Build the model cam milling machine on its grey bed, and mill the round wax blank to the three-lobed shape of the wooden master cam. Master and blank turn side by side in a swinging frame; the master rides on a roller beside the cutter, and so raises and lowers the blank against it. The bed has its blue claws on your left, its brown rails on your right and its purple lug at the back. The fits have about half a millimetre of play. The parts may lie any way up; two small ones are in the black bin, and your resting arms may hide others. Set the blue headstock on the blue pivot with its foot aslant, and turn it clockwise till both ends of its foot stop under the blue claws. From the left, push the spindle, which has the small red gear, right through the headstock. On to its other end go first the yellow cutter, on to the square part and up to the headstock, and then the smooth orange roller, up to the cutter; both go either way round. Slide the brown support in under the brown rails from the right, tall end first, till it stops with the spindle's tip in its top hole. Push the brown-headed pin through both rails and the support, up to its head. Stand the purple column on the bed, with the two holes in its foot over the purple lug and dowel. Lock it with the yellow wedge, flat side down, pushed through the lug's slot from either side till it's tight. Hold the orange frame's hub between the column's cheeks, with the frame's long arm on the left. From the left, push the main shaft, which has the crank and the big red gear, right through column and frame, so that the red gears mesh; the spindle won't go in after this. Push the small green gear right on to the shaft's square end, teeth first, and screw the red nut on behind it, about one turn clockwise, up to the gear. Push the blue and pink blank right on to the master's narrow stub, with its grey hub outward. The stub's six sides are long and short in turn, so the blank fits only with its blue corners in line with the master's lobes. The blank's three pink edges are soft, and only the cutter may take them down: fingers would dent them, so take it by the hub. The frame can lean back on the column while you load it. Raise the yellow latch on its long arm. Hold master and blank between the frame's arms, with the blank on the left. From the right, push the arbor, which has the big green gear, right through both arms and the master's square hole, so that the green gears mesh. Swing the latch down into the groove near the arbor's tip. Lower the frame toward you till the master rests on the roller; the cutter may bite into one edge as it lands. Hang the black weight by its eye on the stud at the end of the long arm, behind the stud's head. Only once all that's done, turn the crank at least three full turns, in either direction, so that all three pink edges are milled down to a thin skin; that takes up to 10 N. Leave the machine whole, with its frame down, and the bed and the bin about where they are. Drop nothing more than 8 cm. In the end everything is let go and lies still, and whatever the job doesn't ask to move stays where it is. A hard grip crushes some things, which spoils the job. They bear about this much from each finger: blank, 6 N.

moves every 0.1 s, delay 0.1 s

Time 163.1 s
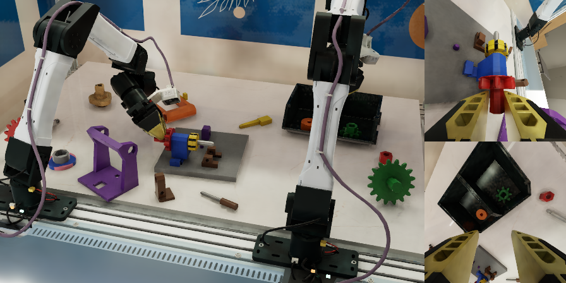C531 R576654563507597523547517413051 L469673536559551438487430430020

R485518501494508509500
R485517501494508509500
R485518500493508509500
R486518500493509509500
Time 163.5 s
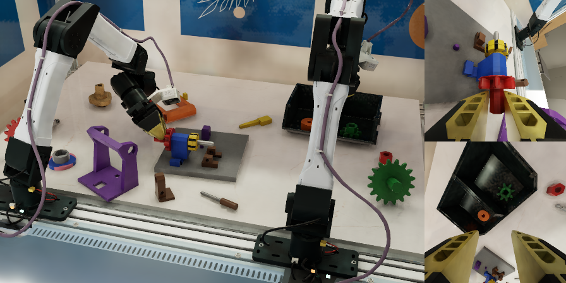C531 R575657565504598521538518409051 L469673536559551438487430430020

R486519500493509509500
R485519499493509509500
R485519499493508509500
R485518499493508509500
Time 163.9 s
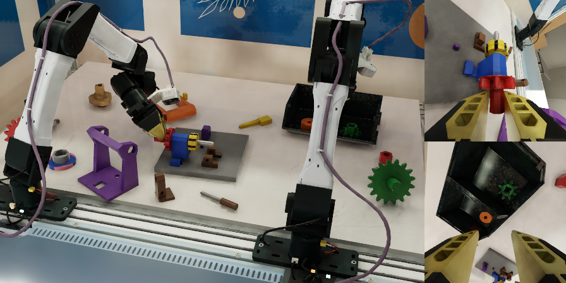C531 R575661568501598520530519406051 L469673536559551438487430430020

R485519499493508509500
R485519499493508510500
R484519499493509510500
R484519499493509510500
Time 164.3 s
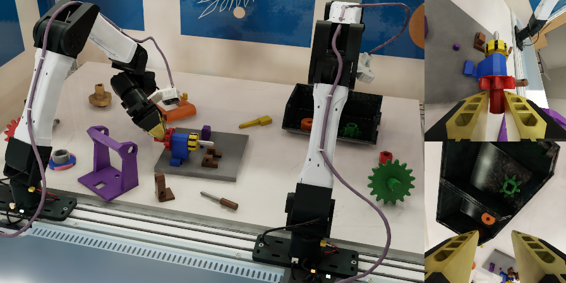C531 R573664570497598519520519404051 L469673536559551438487430430020

R484519498492509509500
R485519498492508509500
R484520498492508510500
R484520497492508510500
